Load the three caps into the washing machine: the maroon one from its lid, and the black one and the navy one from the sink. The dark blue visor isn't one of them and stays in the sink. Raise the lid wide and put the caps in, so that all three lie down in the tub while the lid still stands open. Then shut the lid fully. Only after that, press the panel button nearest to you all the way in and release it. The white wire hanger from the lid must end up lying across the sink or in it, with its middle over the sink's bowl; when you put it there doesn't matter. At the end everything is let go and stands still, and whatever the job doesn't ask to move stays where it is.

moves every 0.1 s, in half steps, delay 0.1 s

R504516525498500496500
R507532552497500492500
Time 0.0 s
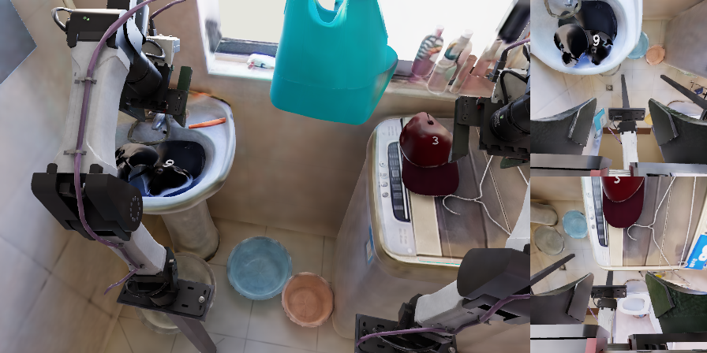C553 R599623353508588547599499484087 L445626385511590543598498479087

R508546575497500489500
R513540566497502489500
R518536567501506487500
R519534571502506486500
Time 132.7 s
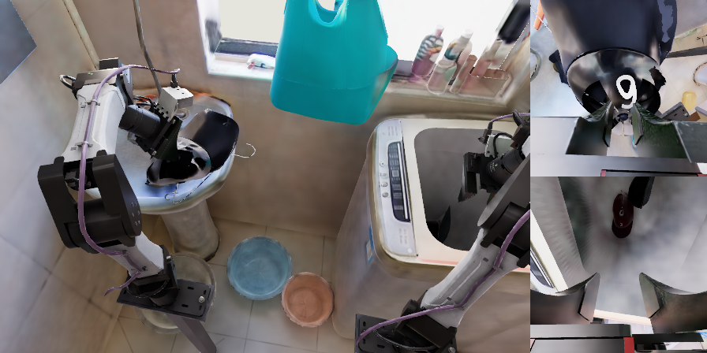C553 R629675366496595530599508488066 L448654385552580529561489421028

R464404483513490506506 L571444556550536489490
R458396478515488508500 L583442554552540487490
R452386476518490510506 L592438553554544485490
R445386472518490513506 L593436552556544483490
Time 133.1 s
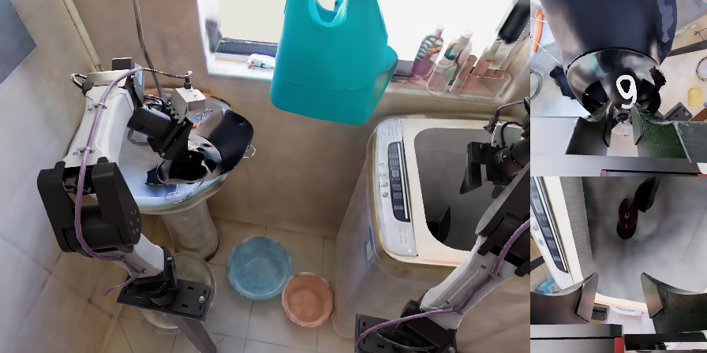C553 R625665364491593535599512492074 L456652384558578526550492414028

R445396472516492515500 L590438552556542483490
R436404472515492519500 L595436550554544482490
R429408471515494522500 L597432550556546480490
R431414472515494522500 L595432550554544479490
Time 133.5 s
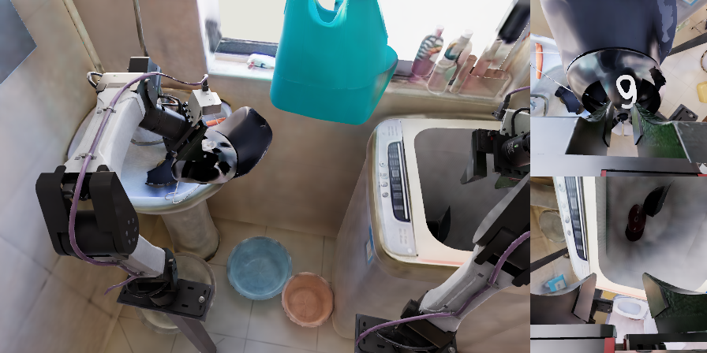C553 R618653362483590540598520496077 L466651383564574521534497406027

R423414471518496525500 L599430549555544477490
R417414473518498527500 L603426547555544477490
R418420474517500529500 L600426547555542477490
R412422478517502532500 L601424546555544475490
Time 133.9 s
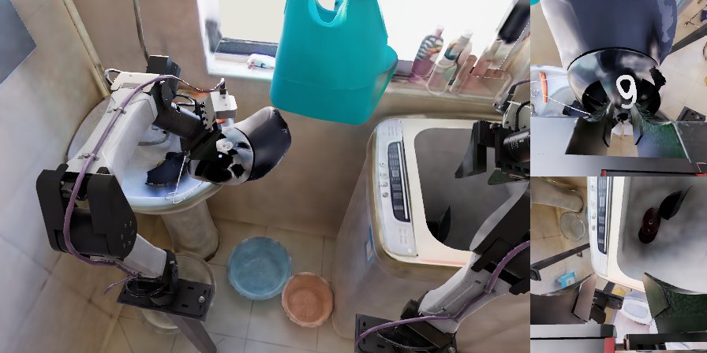C553 R609644359473585544595531499077 L476649381569571515518503402027

R405424479516504536500 L606420547557544473490
R408430479516504536500 L604420546554544473490
R403430479516504539500 L610418545554546470490
R394432480515502540500 L611416547554546470490
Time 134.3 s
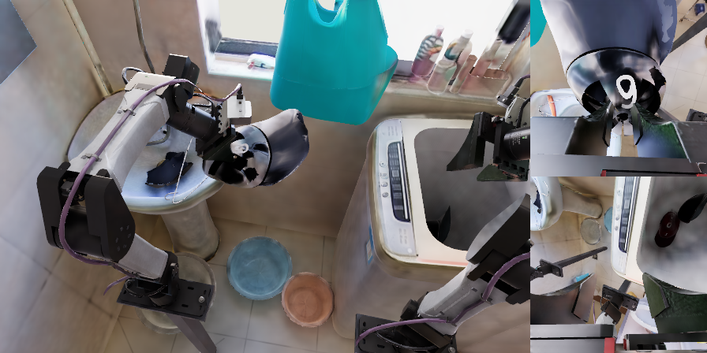C553 R599636357462578550590544499077 L485647380573568509503510401027

R396440478512502540500 L610418548552544469490
R391442477512502543500 L614416544552546469490
R394442477512502546500 L617416541552546466490
R400442480512502543500 L615416539551546468490
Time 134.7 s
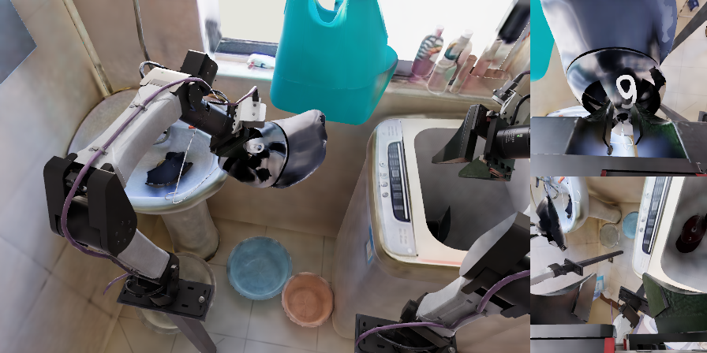C553 R586629355451568554581558501077 L495645379576565501486517402027

R401440481513502542500 L615416537549546466490
R407442483515502540500 L614416535548544465490
R416444486515502537500 L609418531545542465490
R433450493516502530500 L599422530542536465490
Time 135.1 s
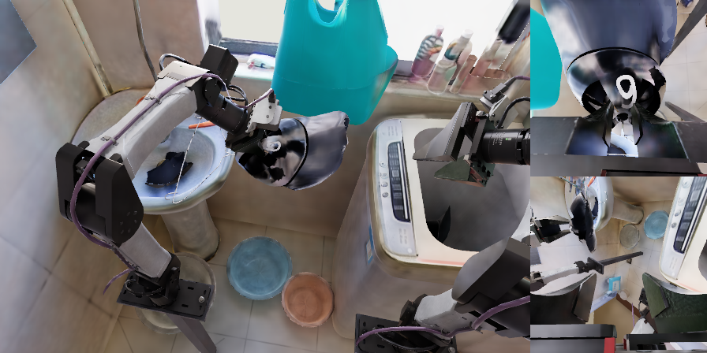C553 R573624351440557556569572501077 L505642379578563493472525407027

R457460499514502521500 L594422531542534465490
R473472503512502514500 L591424528539532465490
R486478504512500508500 L591424528539532465490
R486482501512498505500 L586426527536530466490
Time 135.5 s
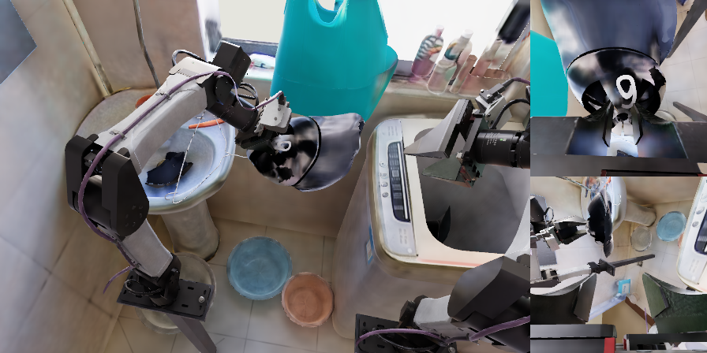C553 R569621351437551559564577500077 L511641379578561489463530412027

R487482499513498504500 L581428524534528466490
R487482499511498502500 L578428524532526467490
R489484498510498501500 L578428522532526467490
R493488499507498501500 L577430519530526467490
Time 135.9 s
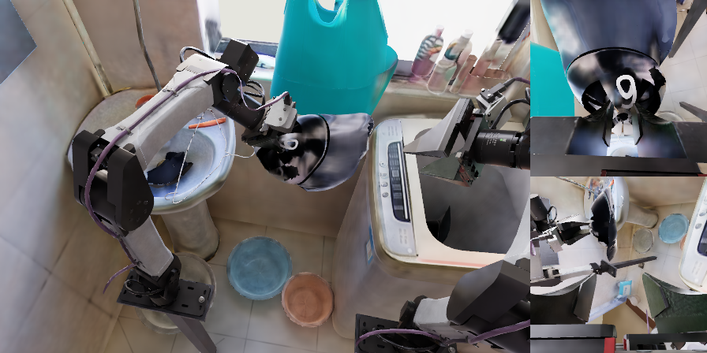C553 R568619351437549560563578504077 L513639379578561487460534415027

R497496500 L573434518528524469490
L565436518525522469490
L560438517525520469490
L557438517524518470490
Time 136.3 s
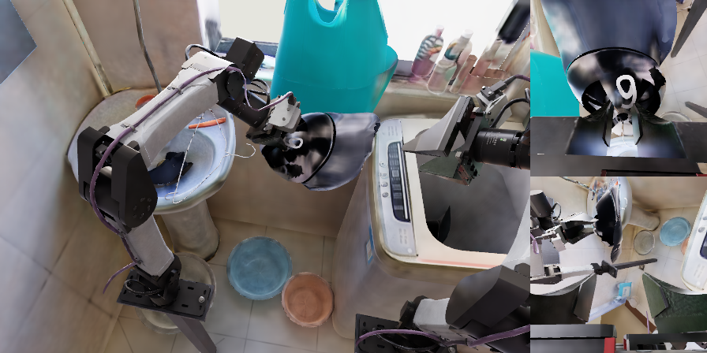C553 R568619351436547561563578505077 L516639380579560485457536417027

L556438516524516470490
L556440516523516472490
L550444516521514473490
L541454521519510476490
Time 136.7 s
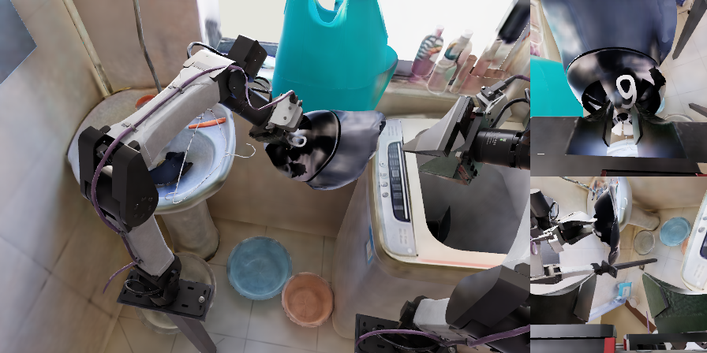C553 R568619351436547561562578505077 L519635379581556483455540420027

L529468521516506482490
L519478520514504488490
L514486518511502491490
L508490512508500494490
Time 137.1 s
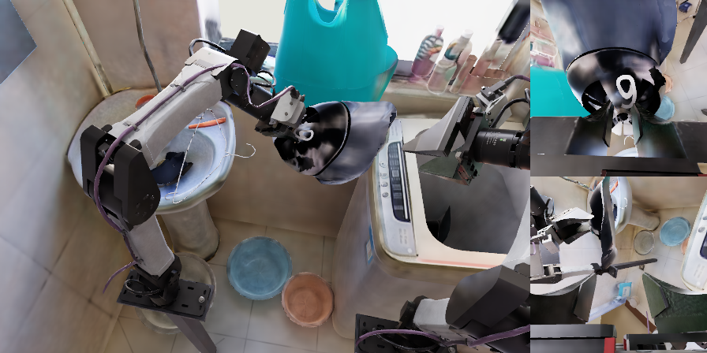C553 R568619351436547561562578505077 L522632380584552483456547424027

L503494508506498497490
L500498503
hold
L497504497
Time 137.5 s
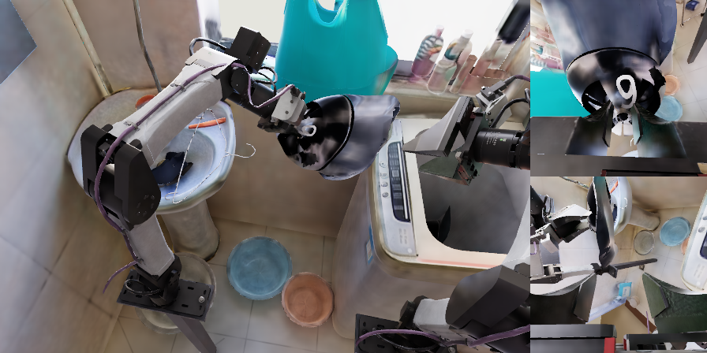C553 R568619351436547561562578505077 L523631382585550485457551425027

L496504496
L496504496
L496504496
L496506496
L496504496
L496500499
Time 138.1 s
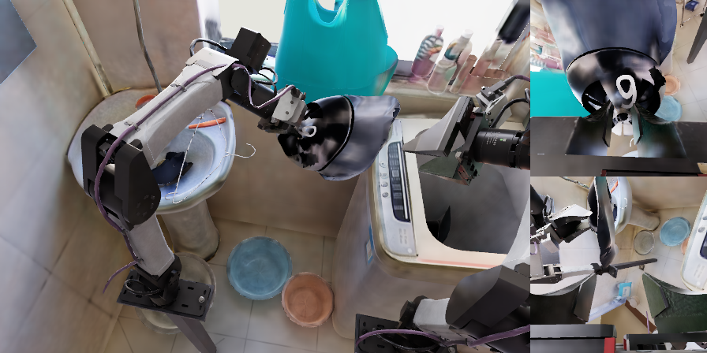C553 R568619351436547561562578505077 L523632381585550484457549425027

L497496500
L497496500
R479494511492504490500 L497496500
R459488522485508481500 L497496500
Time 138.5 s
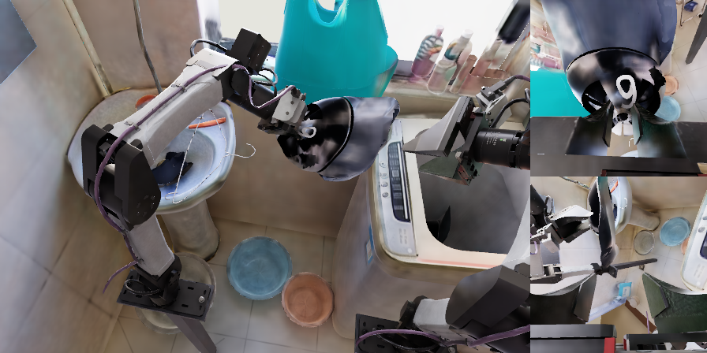C553 R567619351436548560563578504077 L523631381585551485457549424027

R446486532483512474500
R458484543489520471500
R488488540493524478500
R499498543498524485500
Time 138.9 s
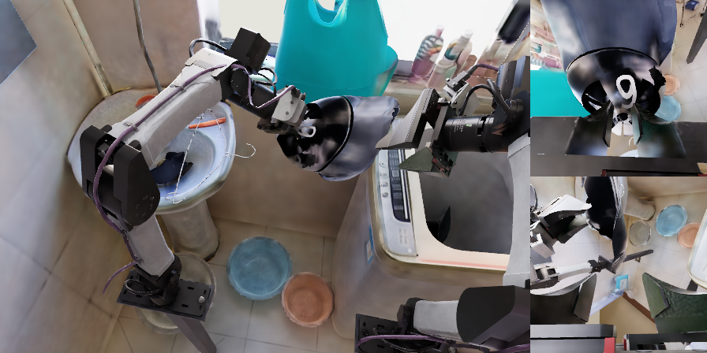C553 R555619353441561553571571498077 L523631381585551485457550424027

R502504545502520489500
R497508545504514490500
R498508538504510493500
R502510537504508496500
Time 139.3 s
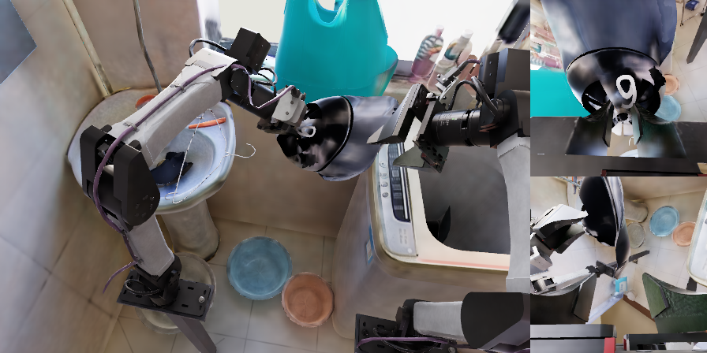C553 R554620356446563555573568493077 L523631381585551485457550424027

R502512537504508496500
R499514537504506496500
R498514536506504497500
R498512536506504497500
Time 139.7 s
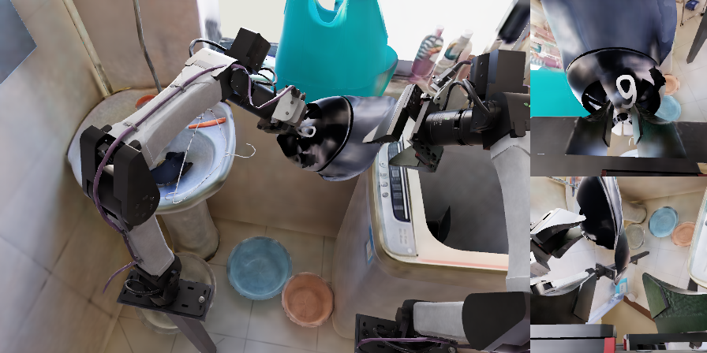C553 R553621358447564556573568492077 L523631381585551485457550424027

R498512536506504497500
R499508534506504497500
R502506531506506497460
R504504528504506496460
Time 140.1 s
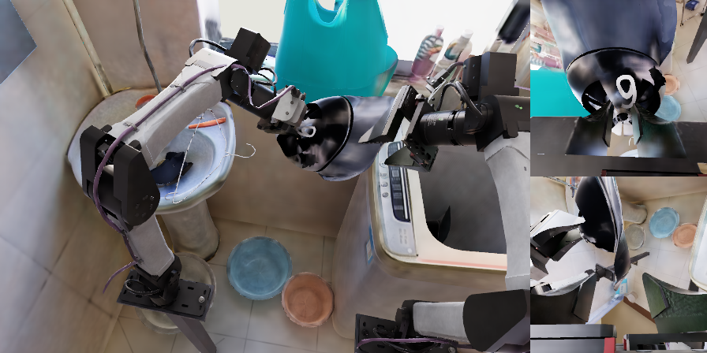C553 R552623359447563556573568492062 L523631381585551485457550424027

R504502525504504496460
R505502524504504496461
R505500524506504497468
R502498521504502498476
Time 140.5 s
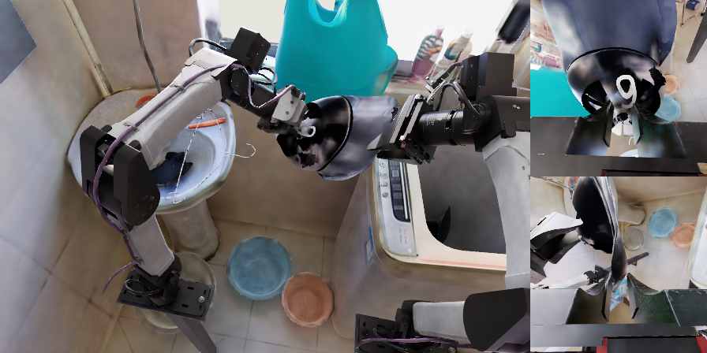C553 R553624360448564556574567491024 L523631382585551486457549424027

R502496518506502500476
R504494517507502498476
R505492515507502498490
R505492512507502498490
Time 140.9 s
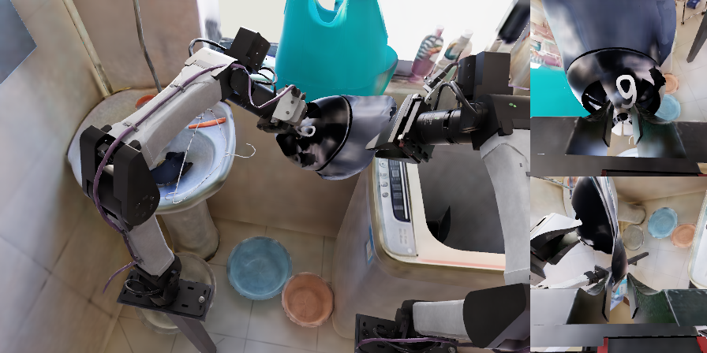C553 R552624361448564556574567491024 L522631382585551486458549424027

R503492511506502500490 L501500496
R503492511 L501500496
R502492510 L501502496
R503492508 L503502494
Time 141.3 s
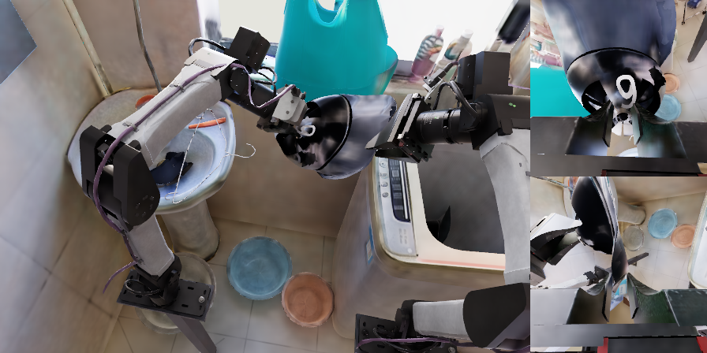C553 R552624361448564556574567492024 L522631382585551487458550424027

R502492507 L503502494
R500494506 L503502494
R502494504 L503502494
R500494503 L503502494
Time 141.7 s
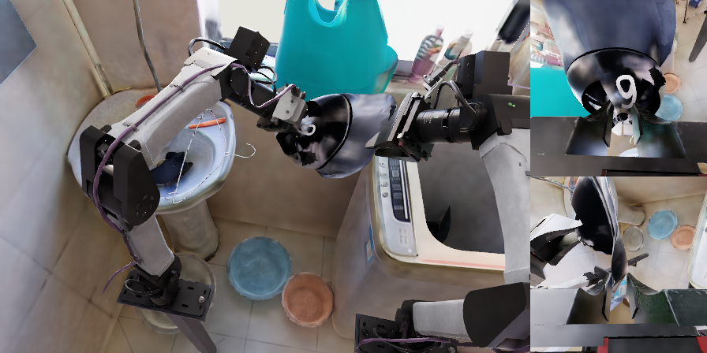C553 R552624362448564557574567492024 L523631383585551487458551425027

R500494503 L501502493
R500494503 L501502493
R500494503 L501502493
R500494503 L501502493
R500494503 L501502493
R500496503 L501502493
R500496503 L500502494
R500496503 L500502494
R500496503 L501502496
R500496503 L501502496500502500540
R500496503 L500502497500502500540
L499504499499500501540
R495506485493496502490 L495506506499496504517
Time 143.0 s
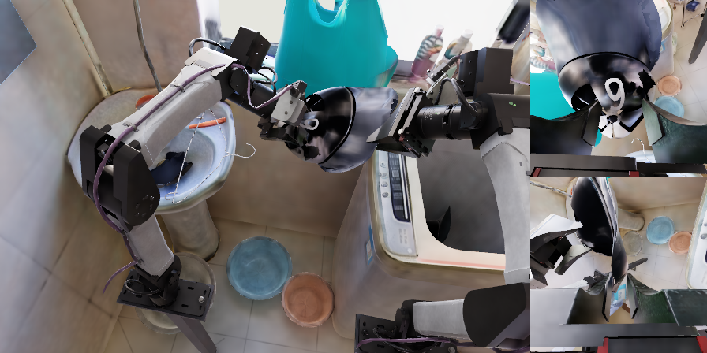C553 R553622365450562561574566493024 L523630381586549484457552426069

R493508483493496502490 L495508506499494504513
R492508482493494502490 L495508509499494504506
R493506481493494502490 L495508509499494504500
R493506481493496502490 L495508509499494504500
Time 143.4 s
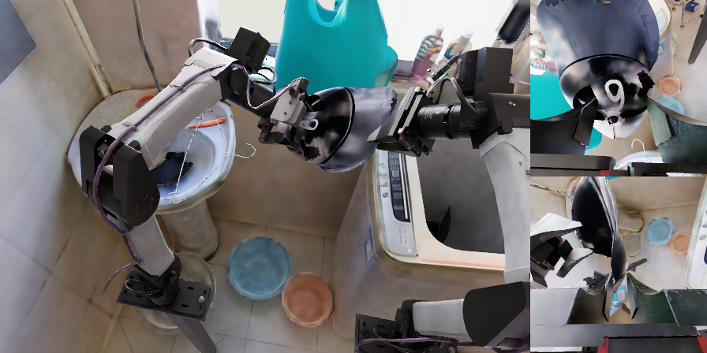C553 R553623365451562561575566493024 L523630381586549484456552426081

R493506481493496502490 L495506509499494504500
R493506483494496503490 L496506510499494504500
R493506483494496503490 L496506510500494503500
R494504486496496502490 L474488514
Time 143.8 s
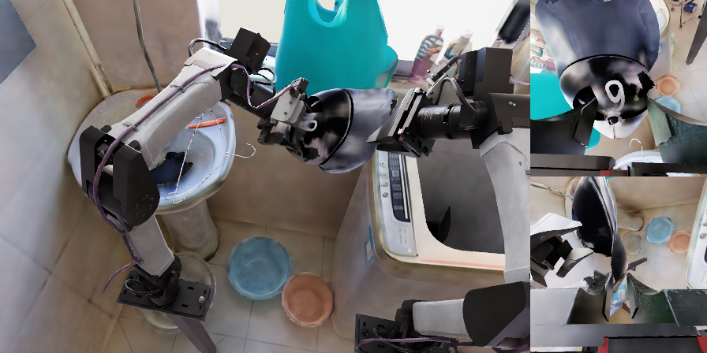C553 R553623364451563560575566492024 L523631380585550484456550425081

R494504486496496502490 L447472517
R495502490 L436458517
R528500490498502496490 L436458520504496498500
R562500488498506487490 L441476517503492500500
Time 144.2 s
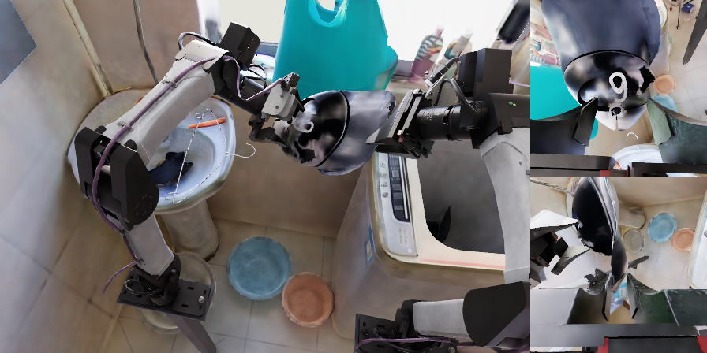C553 R553623363448563558573568493024 L516627382585550485458548423081

R590498490499512483490 L446490515499490501500
R570500494499508483490 L461488510501492501500
R568508494496506483490 L468492509500488500500
R575514492492506482490 L471498509500482500500
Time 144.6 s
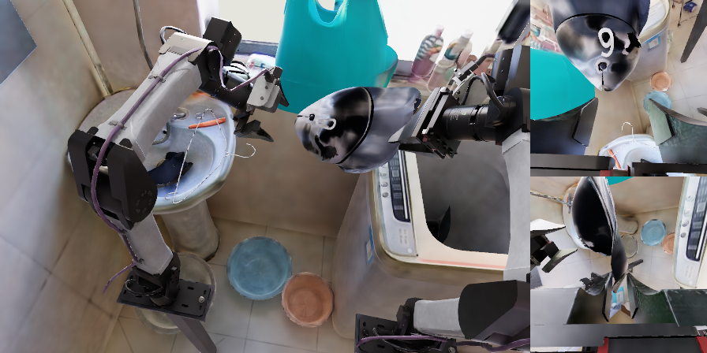C553 R564620362455564563577563490024 L510627384585552488462544419081

R593512492493510481490 L465506514497474500500
R573514493493508483490 L473504521500478500500
R570514491492506482490 L478504534503474500493
R575514489492506482490 L476508538501470501493
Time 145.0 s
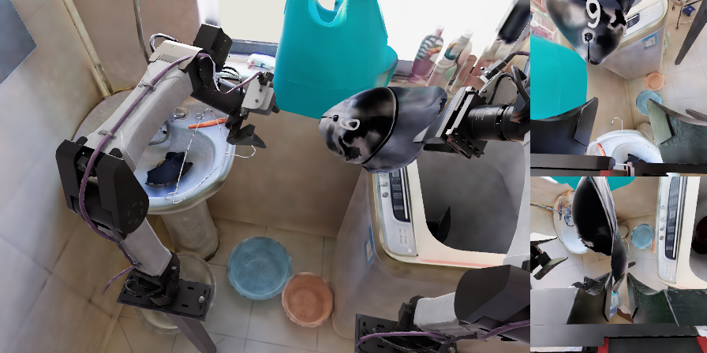C553 R575620361463567565580558486024 L505630382585552493469538413079

R594512491491510481490 L471512538499466501495
R575516492491508483490 L478500539503472500500
R570520494488506484490 L477500541506472500500
R577522492486506482490 L475504542503468500500
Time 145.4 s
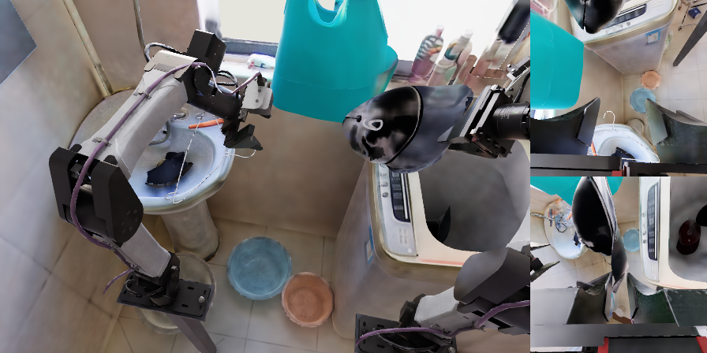C553 R586619361471569567583552483024 L502633383584554500479532407075

R597522494488510478490 L468510541501464501500
R606528496486510477490 L465508544501462501494
R606534496482508475490 L466508547501460501494
R602536498480506474490 L466508547501460501500
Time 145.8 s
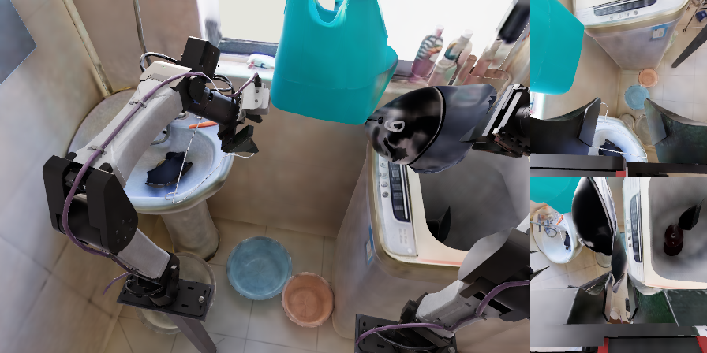C553 R600619361479571567587545479024 L497638384582557509494525403069

R602544501477504474490 L466508547500460503500
R601550502473502473490 L466508547502460504500
R599552503473502473490 L466506547502460504500
R598560508470500473490 L464508546503460503494
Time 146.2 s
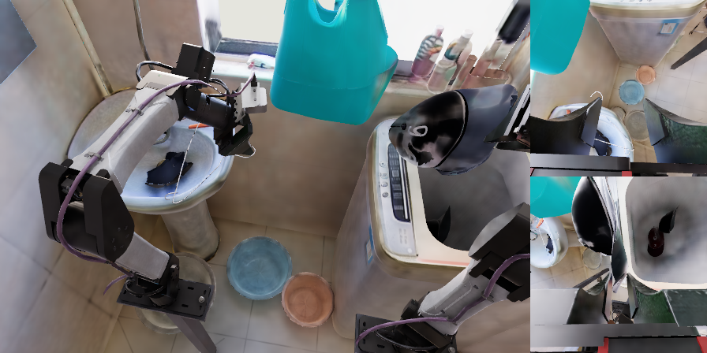C553 R614623365487576564591534477024 L493642386577561519510518402069

R597564506469500472490 L463508547503460503494
R598566511467498470490 L461508549503460503500
R575554500470500476490 L471498547506470503500
R575554500470500476490 L471498544506470503500
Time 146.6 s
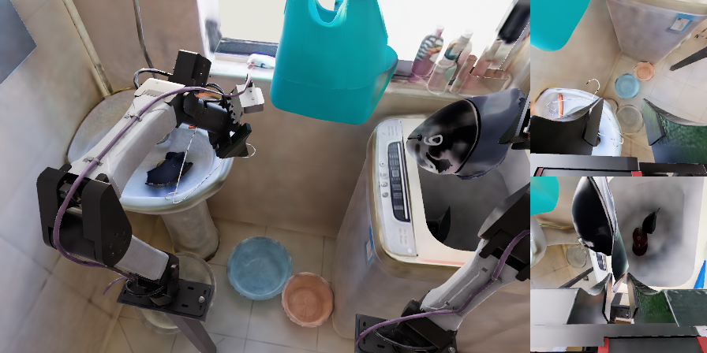C553 R625629369494582557595522477024 L488646388571565526525512404064

R579556502469500475490 L468500544506468503500
R591562510466498472490 L463506544503464503500
R571558502468500479490 L470500543506470503500
R545548489472502486490 L465502544506464503494
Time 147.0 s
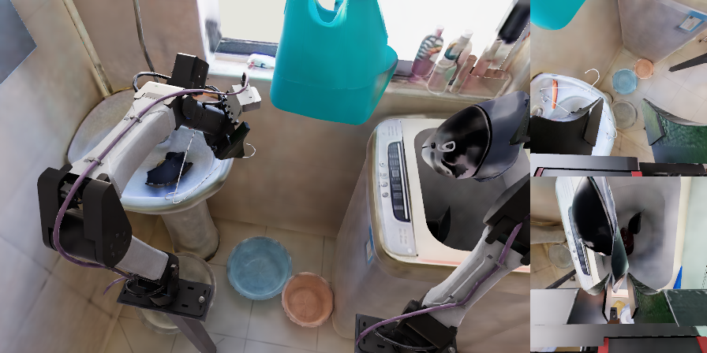C553 R636635374502586551597511478024 L484650390566568531537507407064

R523530478478502491490 L458508546503458506494
R516520477483502492490 L447518549499450507494
R516518479484504494490 L443520554496444507500
R515518481484504494490 L442522555496442507495
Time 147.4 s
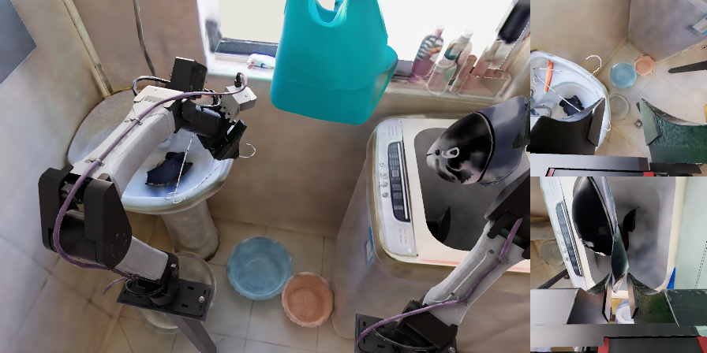C553 R637636373503588548597509478024 L479654391557573538554502416056

R513516482486504495490 L443526554495442509500
R511516488490504496490 L440532554492442509495
R508514494493502499490 L439536555492442509500
R506510497 L436540556491442510495
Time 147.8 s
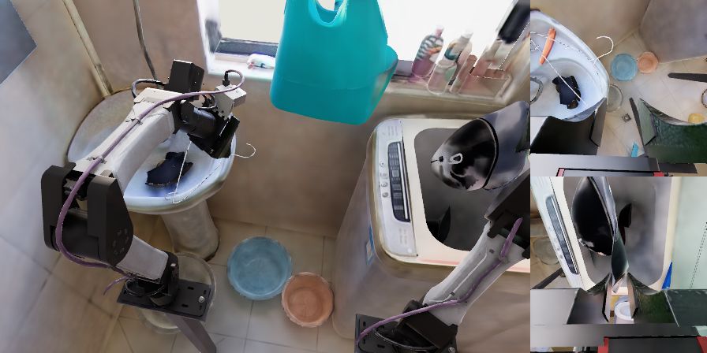C553 R639637371506590544597505476024 L472659394543579544573498432050

R501510499 L438540554491444510500
R500506500 L436542556491446510495
L432542557492446509500
L429542560493448510495
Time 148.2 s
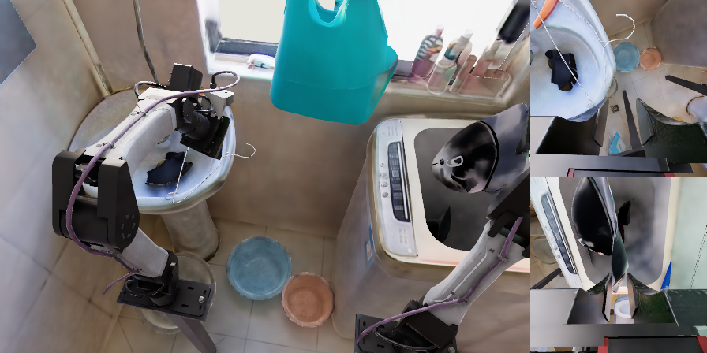C553 R639638371506590542597505476024 L464667396529586543588494452044

L428540565495452512500
L427542569498456511500
L423540576498460511500
L440520570505472510500
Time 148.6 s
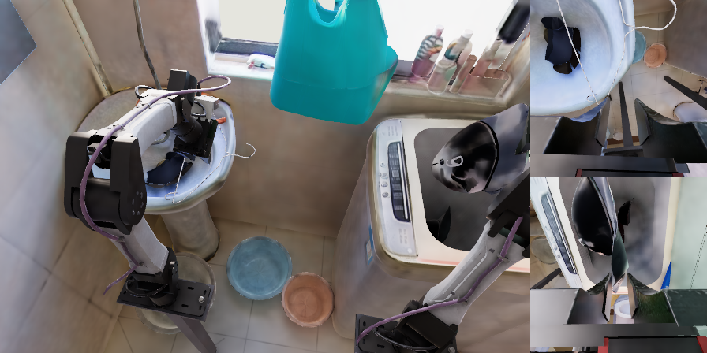C553 R639638371506590542597505476024 L454677399517592537596494472041

L440522572508482510500
L439528574509488508500
L432536579508490510500
L444526568509494508500
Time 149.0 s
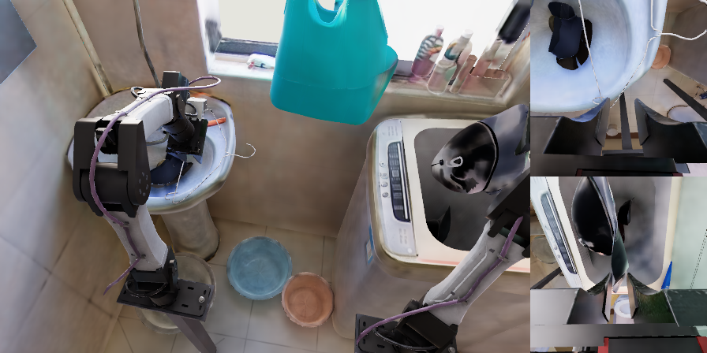C553 R639639371505591542597505476024 L447683404512593534598494482041

L452520565510500509500
R499498501 L455514565512502508500
L452516565512502508500
L452520559509504508500
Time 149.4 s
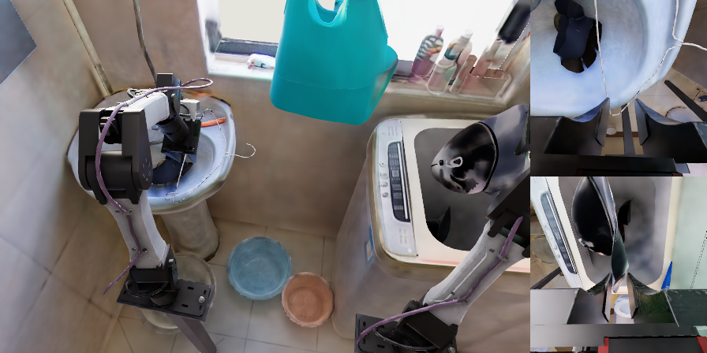C553 R639639370505591542597505476024 L442687408510594533599495484041

R499496501 L459516554509504508500
R499496501 L465510554512504508500
R499496501 L469510550510504507500
R499496501 L468508547510504507500
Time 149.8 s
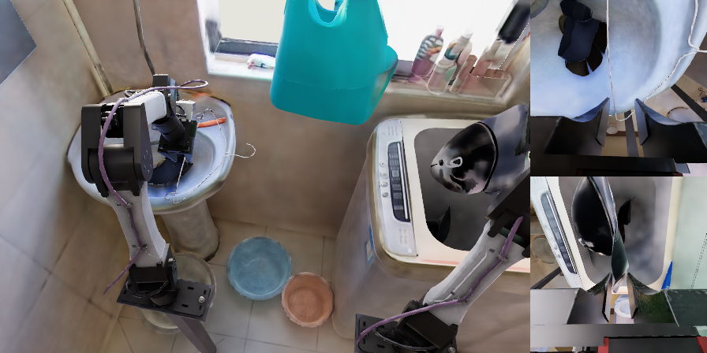C553 R639639371505591542597505476024 L439690410510594531599495484041

L467510548510504507500
L467510546510504507500
L470508545510504507500
L474504541510504507500
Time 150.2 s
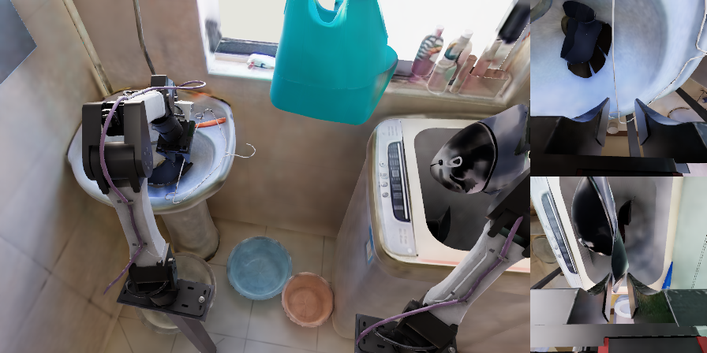C553 R639639371505591542597506477024 L437692411509595531599496484041

L477502541512504505500
L479500538512504505500
L479500538512504505500
L479500538512504505500
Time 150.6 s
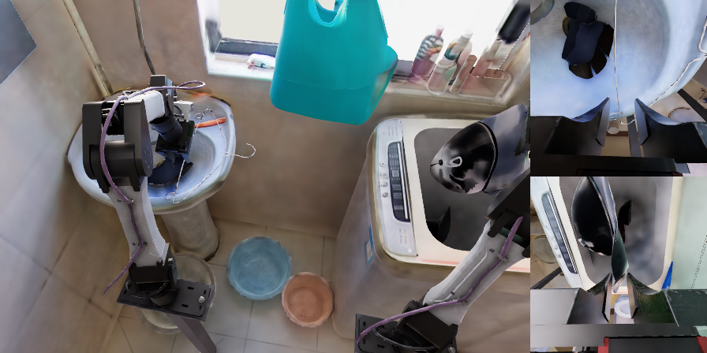C553 R639639371505591542597506477024 L437692412509594532599496484041

L482500532509502505500
L488500522506502503500
L493500510
L497500503
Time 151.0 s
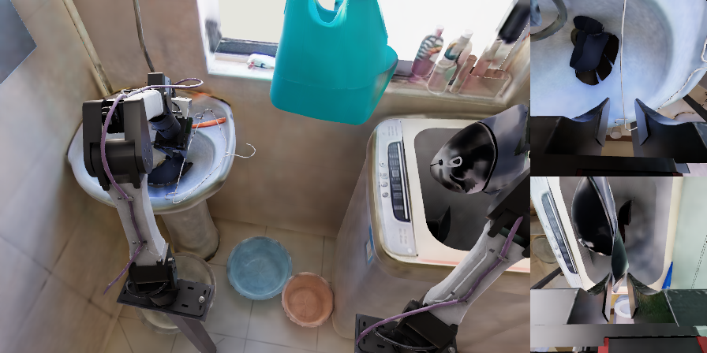C553 R639639371505591542597506477024 L435692416508593535598498482041

hold
hold
hold
R503528500497500500490 L503514506499498501500
R503558500494500500490 L505530512499494501500
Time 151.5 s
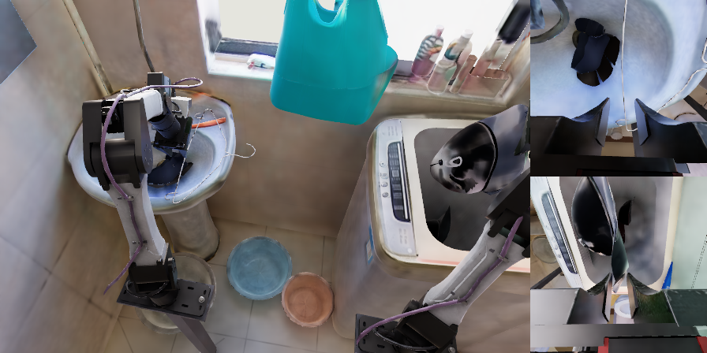C553 R639639371505591542597506477024 L435692417508593535598498482041

R504584498492500500490 L508540521499492501500
R510562504 L507532517500494500500
R518554510501500490490 L505524518503492500500
R519556509499500489490 L508518521504492501500
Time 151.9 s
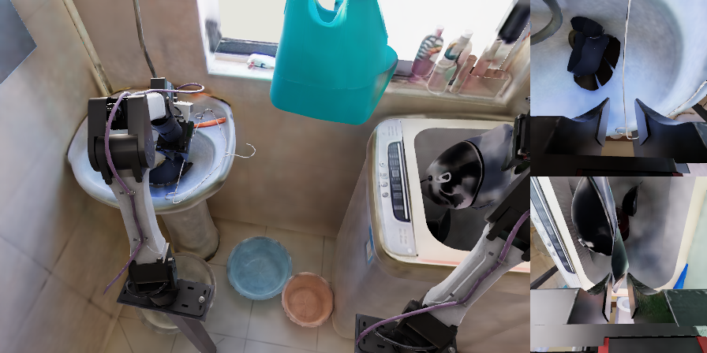C553 R638652369500593536597509476024 L434698418508594534599498483041

R516572506497500489490 L510524522503492500500
R516558506497500489490 L511520515500492500500
R516562506497500489490 L509518511500494500500
R517566508497500489490 L509512511501494501500
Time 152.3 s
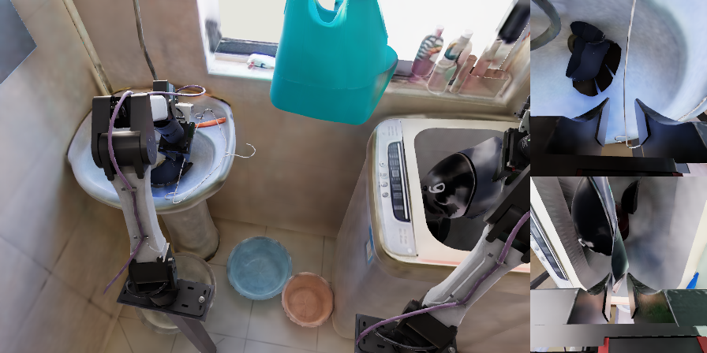C553 R638663369500594533597509476024 L435702421508594534599498485041

R516584503494500492490 L509512511501494501500
R514564502494500492490 L509512508
R514570505494500492490 L507512507
R514586505491500492490 L507512507
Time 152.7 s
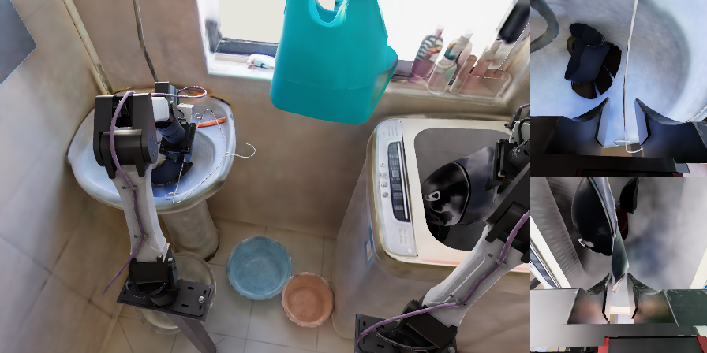C553 R639671369501595532597508475024 L435703422507593535599498485041

R511608499486498495490 L508514510
R510596498487500496490 L507512507
R513600498486500498490 L509508505
R511604497487500496490 L509502502
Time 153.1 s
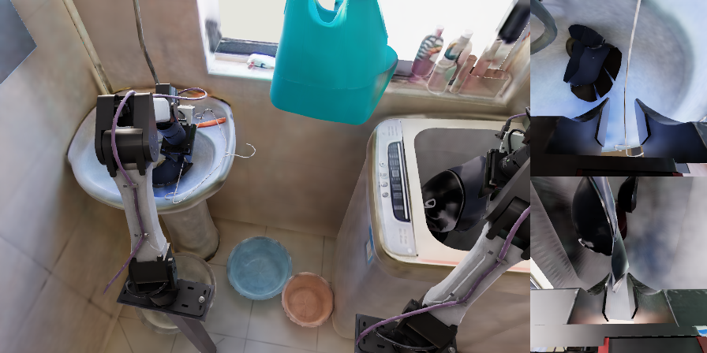C553 R639682369501596529597507475024 L435705423507593535599498485041

R510616495484500497490 L509500502
R505600491486500498490 L507500501
R505602491486498498490 L508500500
R507602493486498498490 L507500501
